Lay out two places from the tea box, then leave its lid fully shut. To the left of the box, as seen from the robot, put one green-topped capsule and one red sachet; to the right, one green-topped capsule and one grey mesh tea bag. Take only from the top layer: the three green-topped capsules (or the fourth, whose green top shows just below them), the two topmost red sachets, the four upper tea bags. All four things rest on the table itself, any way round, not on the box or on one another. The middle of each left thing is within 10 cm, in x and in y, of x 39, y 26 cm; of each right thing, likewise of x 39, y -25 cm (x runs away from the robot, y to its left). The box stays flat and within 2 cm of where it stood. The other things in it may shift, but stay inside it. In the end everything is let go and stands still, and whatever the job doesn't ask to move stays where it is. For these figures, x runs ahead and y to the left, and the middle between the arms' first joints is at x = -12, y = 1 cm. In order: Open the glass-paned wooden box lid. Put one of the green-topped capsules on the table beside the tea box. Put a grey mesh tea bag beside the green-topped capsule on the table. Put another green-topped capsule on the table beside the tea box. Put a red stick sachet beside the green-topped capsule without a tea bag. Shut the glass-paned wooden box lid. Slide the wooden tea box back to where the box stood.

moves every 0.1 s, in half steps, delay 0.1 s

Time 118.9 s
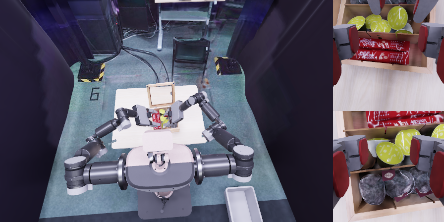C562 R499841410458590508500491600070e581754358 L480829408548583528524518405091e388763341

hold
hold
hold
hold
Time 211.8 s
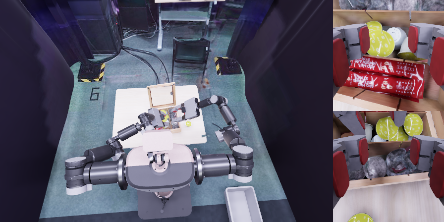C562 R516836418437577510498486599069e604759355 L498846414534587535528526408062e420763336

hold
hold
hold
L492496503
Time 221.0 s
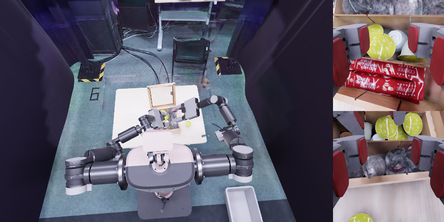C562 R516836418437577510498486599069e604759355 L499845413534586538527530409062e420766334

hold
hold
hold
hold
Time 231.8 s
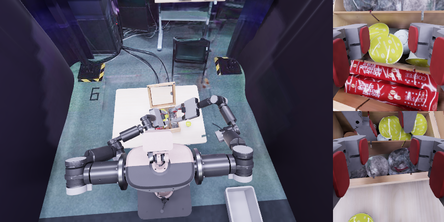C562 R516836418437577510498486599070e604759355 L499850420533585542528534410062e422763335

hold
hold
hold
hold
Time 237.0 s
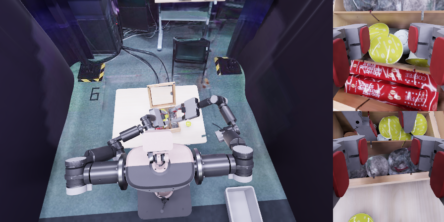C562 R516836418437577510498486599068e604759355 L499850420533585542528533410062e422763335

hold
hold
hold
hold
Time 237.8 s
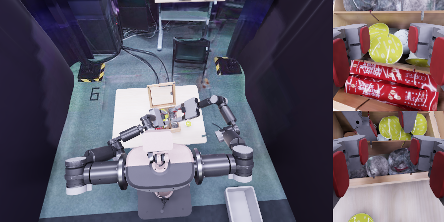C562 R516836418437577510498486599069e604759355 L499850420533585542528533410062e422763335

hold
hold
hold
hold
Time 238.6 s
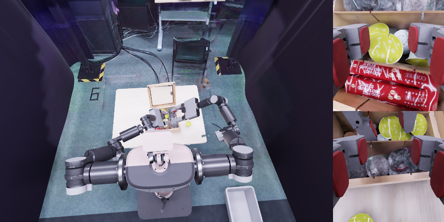C562 R516836418437577510498486599070e604759355 L499850420533585542528533410062e422763335

hold
hold
hold
hold
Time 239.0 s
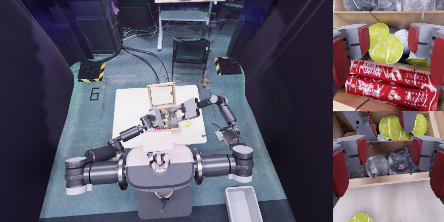C562 R516836418437577510498486599069e604759355 L499850420533585542528533410062e422763335

hold
hold
hold
hold
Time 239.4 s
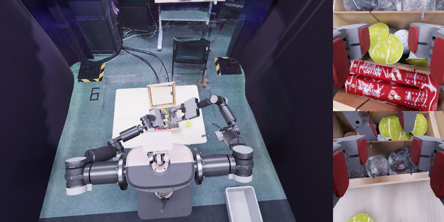C562 R516836418437577510498486599068e604759355 L499850420533585542528533410062e422763335

hold
hold
hold
hold
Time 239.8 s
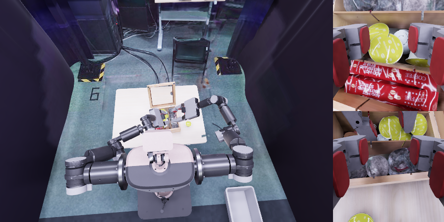C562 R516836418437577510498486599070e604759355 L499850420533585542528533410062e422763335

hold
hold
hold
hold
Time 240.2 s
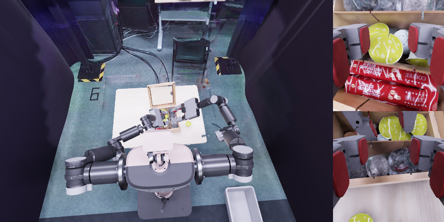C562 R516836418437577510498486599070e604759355 L499850420533585542528533410062e422763335

hold
hold
hold
hold
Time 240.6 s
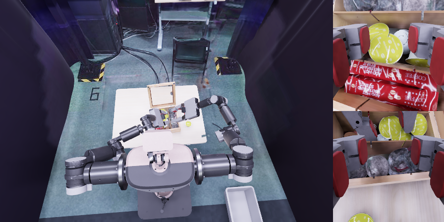C562 R516836418437577510498486599070e604759355 L499850420533585542528533410062e422763335

hold
hold
hold
hold
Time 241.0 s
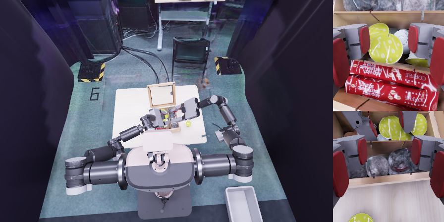C562 R516836418437577510498486599070e604759355 L499850420533585542528533410062e422763335

hold
hold
hold
hold
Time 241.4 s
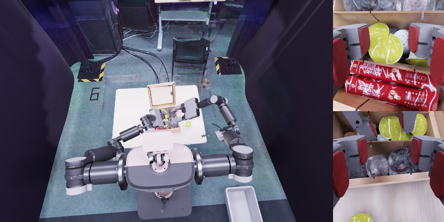C562 R516836418437577510498486599068e604759355 L499850420533585542528533410062e422763335

hold
hold
hold
hold
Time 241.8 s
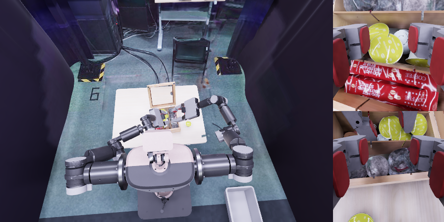C562 R516836418437577510498486599068e604759355 L499850420533585542528533410062e422763335

hold
hold
hold
hold
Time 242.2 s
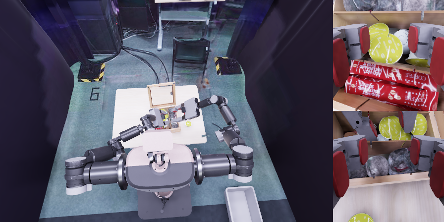C562 R516836418437577510498486599069e604759355 L499850420533585542528533410062e422763335

hold
hold
hold
L500500502502498498500
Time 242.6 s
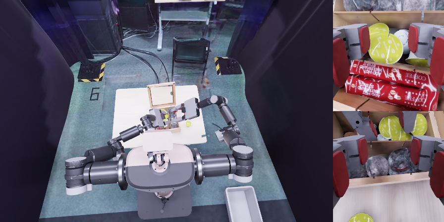C562 R516836418437577510498486599070e604759355 L499850420533585542528533410062e422764335

L498502502
L498504500502496500500
L500502502502494498500
L500502502
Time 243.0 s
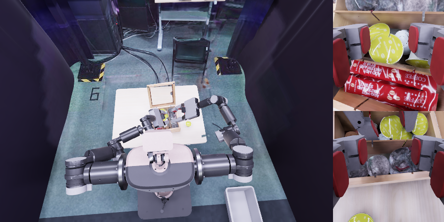C562 R516836418437577510498486599070e604759355 L498850421532584544531534411062e421765334

L498504502502496498500
L498504502
L498504500502496498500
hold
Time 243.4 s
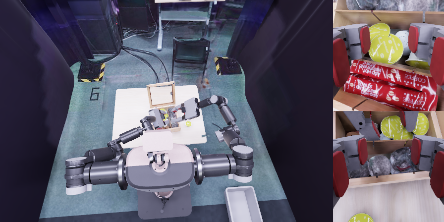C562 R516836418437577510498486599069e604759355 L498850421532583546533535412061e421766333

L498504500502496498500
L498504502
L498504502502496498500
L498502502e507508486
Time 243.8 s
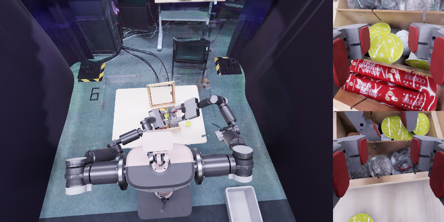C562 R516836418437577510498486599068e604759355 L498850422532582548536537414061e421768331

L498506500502496500500
L498506500
L498504500500496498500
L498502500
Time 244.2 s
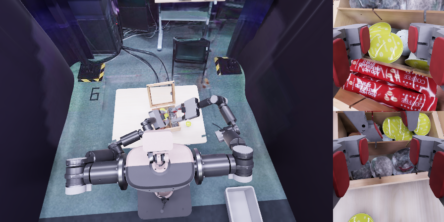C562 R516836418437577510498486599069e604759355 L498851422531581550537538415061e422769330

L498502500
hold
hold
hold
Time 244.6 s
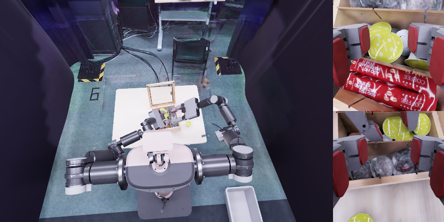C562 R516836418437577510498486599071e604759355 L498851422531581550538537416061e422769329

hold
hold
hold
hold
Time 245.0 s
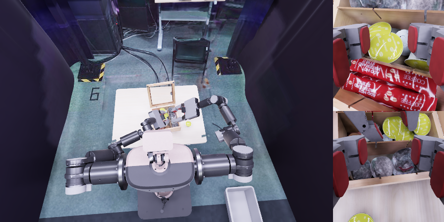C562 R516836418437577510498486599070e604759355 L498851422531581550538537416061e422769329

hold
hold
hold
hold
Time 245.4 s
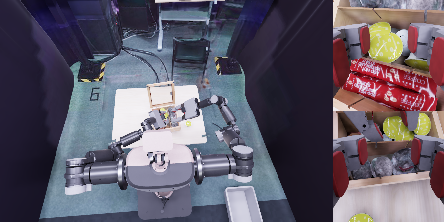C562 R516836418437577510498486599069e604759355 L498851422531581550538537416061e422769329

hold
hold
hold
hold
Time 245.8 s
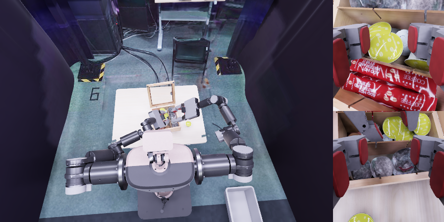C562 R516836418437577510498486599068e604759355 L498851422531581550538537416061e422769329

hold
hold
hold
hold
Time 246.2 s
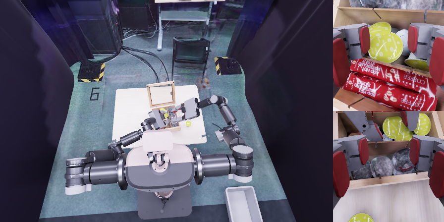C562 R516836418437577510498486599069e604759355 L498851422531581550538537416061e422769329

hold
hold
hold
hold
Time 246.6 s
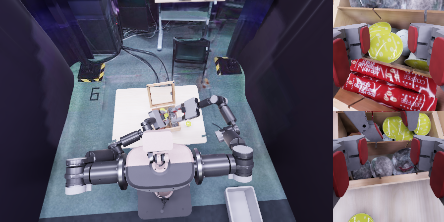C562 R516836418437577510498486599070e604759355 L498851422531581550538537416061e422769329

hold
hold
hold
hold
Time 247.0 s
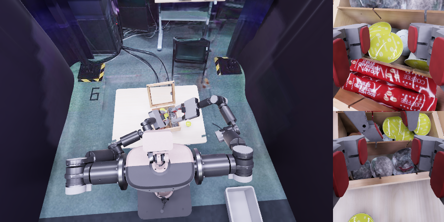C562 R516836418437577510498486599070e604759355 L498851422531581550538537416061e422769329

hold
hold
hold
hold
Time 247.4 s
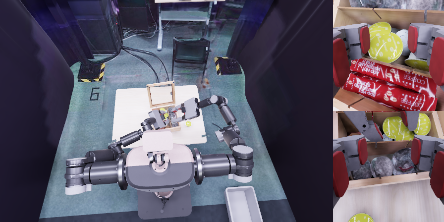C562 R516836418437577510498486599070e604759355 L498851422531581550538537416061e422769329

hold
hold
hold
hold
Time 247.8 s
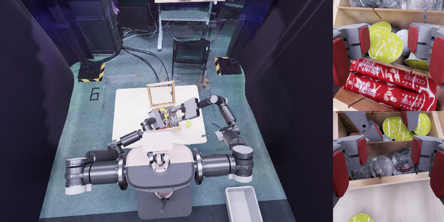C562 R516836418437577510498486599069e604759355 L498851422531581550538537416061e422769329

hold
hold
hold
hold
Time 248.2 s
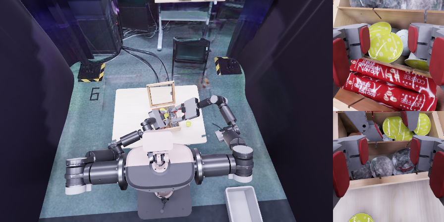C562 R516836418437577510498486599068e604759355 L498851422531581550538537416061e422769329

hold
hold
hold
hold
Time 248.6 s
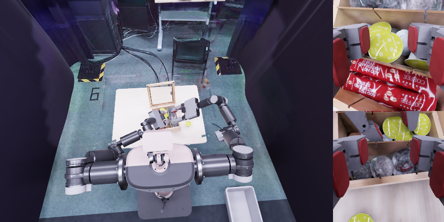C562 R516836418437577510498486599071e604759355 L498851422531581550538537416061e422769329

hold
hold
hold
hold
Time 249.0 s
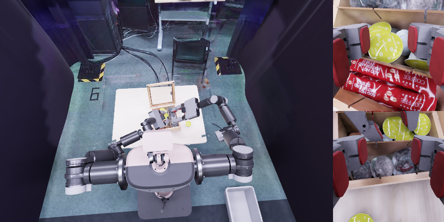C562 R516836418437577510498486599070e604759355 L498851422531581550538537416061e422769329

hold
hold
hold
hold
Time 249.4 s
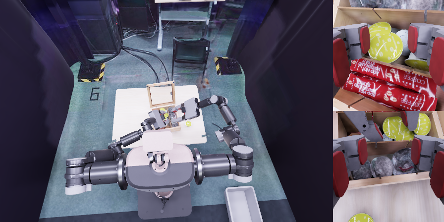C562 R516836418437577510498486599070e604759355 L498851422531581550538537416061e422769329

hold
hold
hold
hold
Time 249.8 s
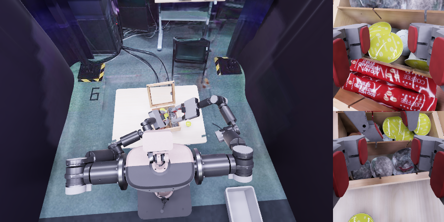C562 R516836418437577510498486599069e604759355 L498851422531581550539537416061e422769329

hold
hold
hold
hold
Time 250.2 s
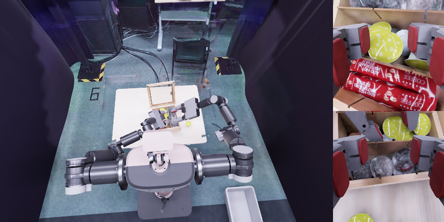C562 R516836418437577510498486599068e604759355 L498851422531581550539537416061e422769329

hold
hold
hold
hold
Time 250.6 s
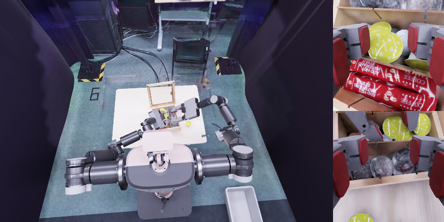C562 R516836418437577510498486599068e604759355 L498851422531581550539537416061e422769329

hold
hold
hold
hold
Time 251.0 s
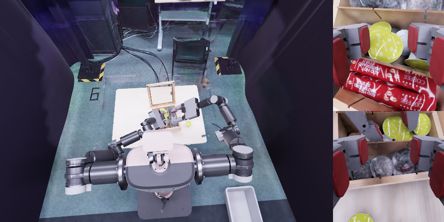C562 R516836418437577510498486599069e604759355 L498851422531581550539537416061e422769329

hold
hold
hold
hold
